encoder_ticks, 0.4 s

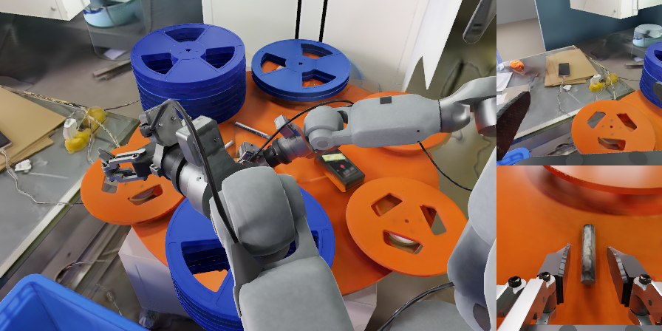R joints -41 65 -11 70 22 -14 -21, 582 -16 24, 56 60 -57, 73 -68 0, 36. L joints 64 -48 -21 -130 -52 33 -28, 547 220 388, 95 -13 -27, -13 -99 1, 100. Camera 102 478 808, 43 -54 -72, -79 -62 -1
1579,2786,1924,2849,2297,1887,1805,36,2779,1506,1808,565,1455,2419,1725,100

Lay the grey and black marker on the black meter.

1580,2794,1924,2843,2296,1889,1816,37,2779,1506,1808,565,1455,2419,1725,100
